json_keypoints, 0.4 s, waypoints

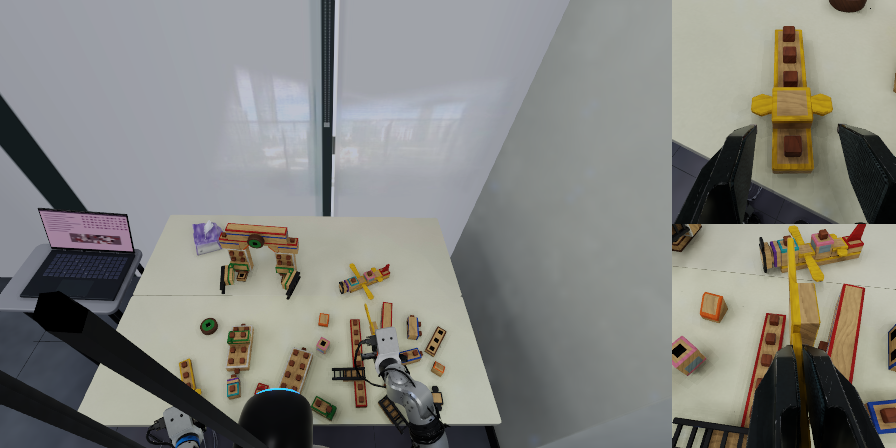R 301 -208 151, 85 14 -51, 16 -99 -1, 5. L 170 280 59, 78 35 -51, 41 -91 0, 49. Camera -62 -68 1000, 68 -4 -73, -3 -100 2
{"right": {"points": [198.9, -224.1, 212.2, 299.1, -195.4, 151.6, 303.0, -219.6, 151.4]}, "left": {"points": [76.1, 237.9, 120.0, 184.2, 248.5, 58.4, 156.1, 311.6, 58.6]}}

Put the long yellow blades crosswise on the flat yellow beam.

{"right": {"points": [198.9, -224.2, 212.3, 299.6, -197.7, 151.7, 302.7, -217.5, 151.5]}, "left": {"points": [95.0, 248.3, 73.9, 203.7, 258.8, 13.2, 175.2, 322.4, 13.3]}}
